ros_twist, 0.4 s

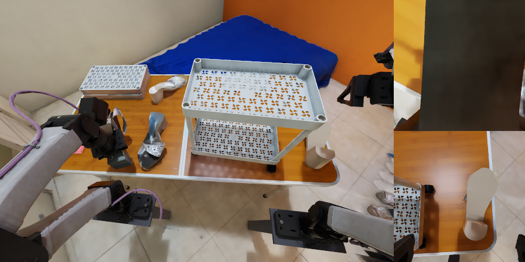R 281 -358 298, 46 0 -89, -2 -100 -1, 90. L 175 361 97, 19 15 -97, 53 -85 -3, 44. Camera -28 11 620, 50 10 -86, 11 -99 -5

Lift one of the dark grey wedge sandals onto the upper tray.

right_twist: {linear: {x: 0.006, y: 0.032, z: 0.028}, angular: {x: 0.20, y: -0.07, z: 0.04}}
right_gripper: {position: 0.085}
left_twist: {linear: {x: 0.014, y: -0.026, z: 0.056}, angular: {x: -0.18, y: -0.10, z: -0.06}}
left_gripper: {position: 0.000}
